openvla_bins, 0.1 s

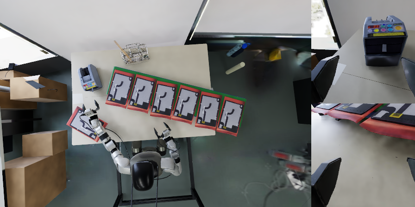R 31 178 1094, -52 -78 35, 85 -46 24, 83. L -499 -1 1055, -37 -91 17, 93 -36 11, 83. Camera 1199, 0 -6 -100

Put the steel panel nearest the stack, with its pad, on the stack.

132 126 128 139 146 122 255 134 130 129 122 115 136 255
